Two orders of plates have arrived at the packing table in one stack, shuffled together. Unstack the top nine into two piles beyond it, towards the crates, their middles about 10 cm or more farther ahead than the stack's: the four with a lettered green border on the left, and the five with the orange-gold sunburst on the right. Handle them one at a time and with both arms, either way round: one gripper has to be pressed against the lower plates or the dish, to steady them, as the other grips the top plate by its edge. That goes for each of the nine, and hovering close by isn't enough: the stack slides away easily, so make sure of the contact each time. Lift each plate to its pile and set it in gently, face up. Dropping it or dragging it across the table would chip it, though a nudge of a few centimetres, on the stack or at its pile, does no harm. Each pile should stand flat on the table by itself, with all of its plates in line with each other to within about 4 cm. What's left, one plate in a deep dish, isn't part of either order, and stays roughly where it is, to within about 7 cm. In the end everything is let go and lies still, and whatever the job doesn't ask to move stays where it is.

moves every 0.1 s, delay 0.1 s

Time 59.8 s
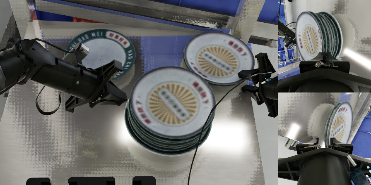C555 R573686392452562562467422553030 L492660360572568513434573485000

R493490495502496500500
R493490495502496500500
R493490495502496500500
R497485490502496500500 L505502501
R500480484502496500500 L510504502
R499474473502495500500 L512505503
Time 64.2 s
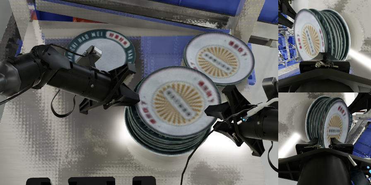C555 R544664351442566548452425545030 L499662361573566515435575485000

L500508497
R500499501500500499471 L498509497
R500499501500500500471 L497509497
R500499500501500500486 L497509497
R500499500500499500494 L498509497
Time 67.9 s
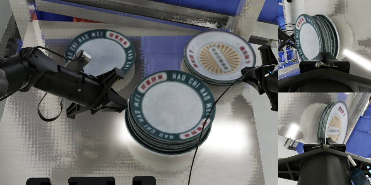C555 R573680393452561563468421552007 L493663358572568512433573485000

R494502494502496498494 L499495503
R494500493501496498494 L500495503
R495500493501496498494 L500495503
R495500493501496498494 L500495503
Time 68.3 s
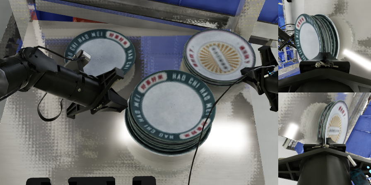C555 R573681394452560564468420552007 L493663358572569512433573485000

R495499493501496498494 L499494503
R494499492501496498494 L499494503
R494499492501496498494 L500495502
R494499492501496498494 L500495502
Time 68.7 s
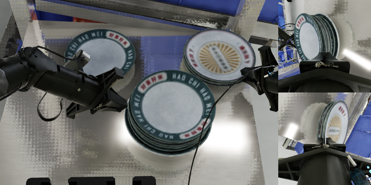C555 R573681394452560564469420551007 L493663358572568512433573484000

R495499493500496498494 L500495502
R495499493501495498494 L500495502
R495499493501496498494 L500495502
R494499493501495498494 L500495502
R494499493501495498494 L501495501
R494499493501495498494 L501495501
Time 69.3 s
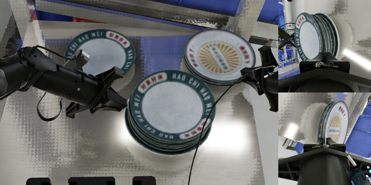C555 R573681394452560564469420552007 L493663358572568513434573484000

R494499493501495498494 L501496500
R494499493501495498494 L501496500
R494499493501495498494 L501496500
R494499493501495498494 L501496500
R494499493501495498494 L501496500
R494499493501495498494 L501496500
R494499493501495498494 L501496500
R494499493501495498494 L501497499
R494499493501495498494 L500498499
R494499493501495498494 L500498499
R494499493501495498494 L500498499
R494499493501495498494 L501498499
R494499493501495498524 L502498501500501500530
R494499493501495498524 L504498504500501500530
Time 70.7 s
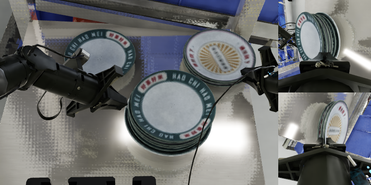C555 R573681394452560564469420552013 L493662359572568513434574485010

R497494487500495498517 L503499503500500500520
R500483484502496499500 L501503501
R500477476502496499500 L500504499
R499474470501495500500 L500504500
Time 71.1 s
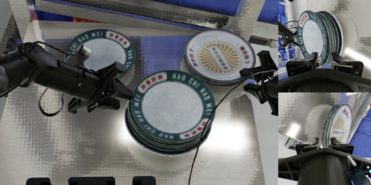C555 R574682389452563561464422552030 L494661360573567514435574486030

R492472464500494500500 L500504500
R487472460500493501500 L499504500
R486477464500494501500 L499504499
R484480464500493501500 L499503500
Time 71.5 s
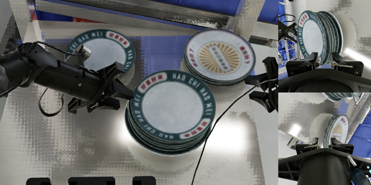C555 R572675378449564558460423550030 L494661360573567514434574486030

R482481463499493501500 L499504500
R482483465499494501500 L500504500
R479485464499494501500 L500504499
R476488463499494501500 L499503500
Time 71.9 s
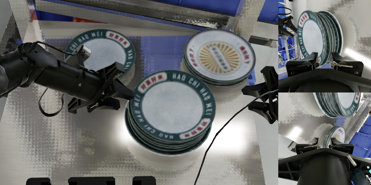C555 R567670367447565554455424547030 L494661360573567514434574486030

R478490468499495502500 L499503500
R475492469499495502500 L500503499
R474493470498495502500 L500504499
R475495471498496503500 L499503500
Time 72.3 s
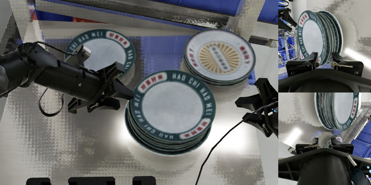C555 R561667357445566551451425545030 L494661360573567514434574486030

R482497480498497503500 L499503500
R484498484498498503500 L499503500
R485498487498498503500 L500503499
R484498487498498503500 L500503499
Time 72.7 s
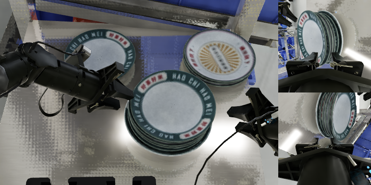C555 R556666351443566549450425543030 L494661360573567514434574486030

R486498488498498503500 L500503500
R488499489498498503500 L499503500
R490499491498499503500 L499503500
R490500494498499503500 L500503499
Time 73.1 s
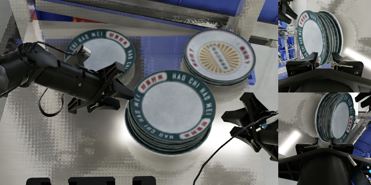C555 R553666349442566548449425542030 L494661360573567514434574485030

R489500496498499503500 L500503499
R488500497498500502500 L500503500
R491500498498501502500 L500503500
R495501499498502502500 L500503499
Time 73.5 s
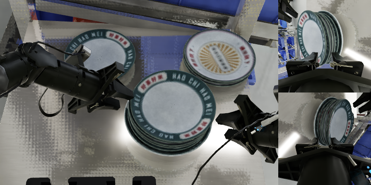C555 R549665347441566546448425541030 L494661360573567514434574485030

R498502500498502502500 L500503500
R500502501498502502500 L500503500
R500501501498502502500 L500503499
L500503500
R500501501498502502500 L500503500
L500503500
L500503499
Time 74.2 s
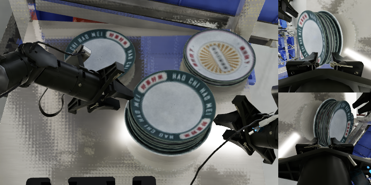C555 R549665347440566546449425541030 L494661360573567514434574485030

L500503499
L500502500
L500502500
L500502499
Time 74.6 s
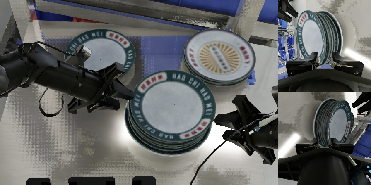C555 R549665347440566546449425542030 L493662360573567513434574485030

L500502500
L500502500
hold
hold
L500502500
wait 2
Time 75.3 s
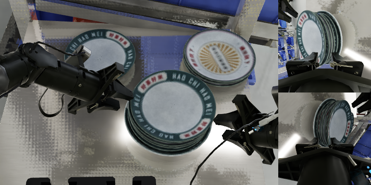C555 R549666347440566546450425543030 L493662360573568513434574485030

hold
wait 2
R498501502500500500470 L501501500
R495501504500500500470 L502502500
R493502506500500499485 L503503500
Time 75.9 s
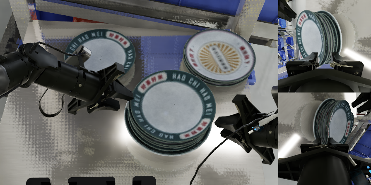C555 R548666347440566546450425543000 L494662360572568513434573485030

R493501508 L504503501
R493501509 L504503501
R493500510 L505503501
R493498510 L505501501
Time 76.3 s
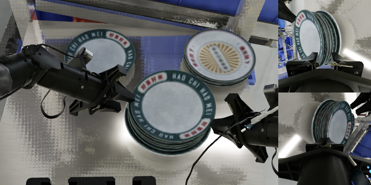C555 R545667349440566545450425544000 L494664360572569513433573484030

R492497509 L505501501
R492496508 L504499501
R492497507 L502498501
R492497508 L502497501
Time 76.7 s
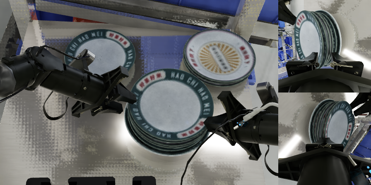C555 R542668350440567544450426544000 L495665360572569513433573484030

R492498509 L502497501
R493499508 L501497501
R495500507 L501498501
R499501504 L501498501
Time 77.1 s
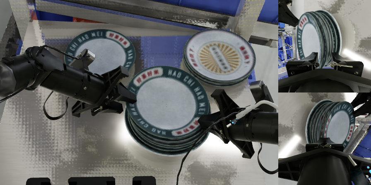C555 R540669352440566545451425545000 L495665360572568513433573484030

R503502501503499499500 L501497501
R504501500503499498500 L501497501
R503504498502499498500 L501497501
R503506498 L501497501
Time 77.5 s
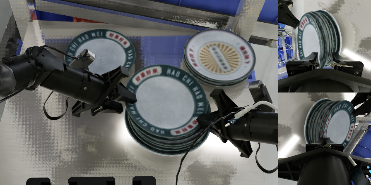C555 R540669352440565546451424544000 L495665360572568513433573484030

R503506498 L501497501
R503505498 L501498500
R503505497
R503505497
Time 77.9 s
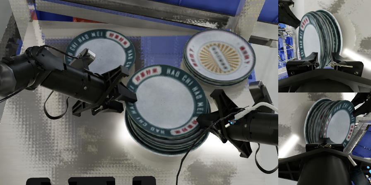C555 R540669352440565547452424543000 L495665360572568513434573484030

R503505497
R503505497
R503505497500498497500
R503505497500498497500
R503504497 L500498500
R502504497 L500496500
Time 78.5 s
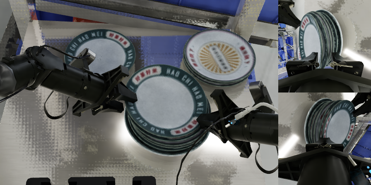C555 R540669352440565547452424543000 L496664360572568513434573485030

R502504497 L500494500
R502504497 L500493500
R502504497 L499494499
R502504497 L499495498
R502504497 L500496498
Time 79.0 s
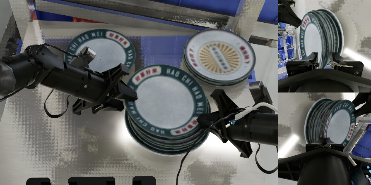C555 R540669352440565547452424543000 L496664361572568514434574485030

R502503498 L500497498
R501503498 L500497498
L500497498
R499497502 L500497498
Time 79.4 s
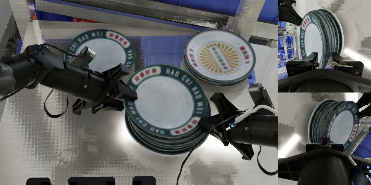C555 R541671351441567545449425543000 L496664361572568514434574485030

R499497501 L500497498
R499497501 L500497498
R499497502 L500497498
R499497502
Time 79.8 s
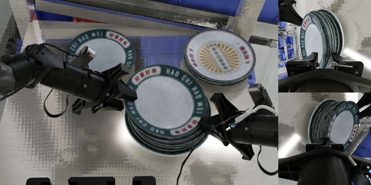C555 R541671351441567545449426543000 L496663361572568514434573485030

R499497502
R499497502
R499497502
R499499502
R499501502
R499504502
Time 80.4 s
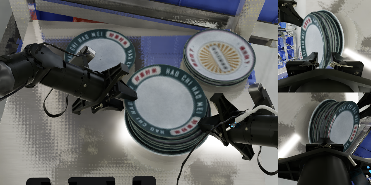C555 R541671351441567545448426542000 L496663360572568513434573485030

R499505502
R499505501
R499504500
R500504500
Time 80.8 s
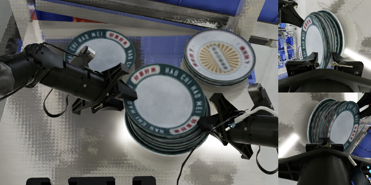C555 R540671352440565546449424541000 L496663360572568513434573485030

R500504500
R501504500
R501504500
R501504500
R500504499
R501504499 L500500500500500500470
R501504499 L499500500500500500470
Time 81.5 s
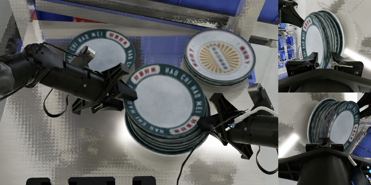C555 R540671352440565546449424541000 L496663360572568513434573485015

R501504499 L499499500500500500485
R501504498 L497504501498498500494
R501504498 L497504501497498500494
R501504498 L497504501498498500494
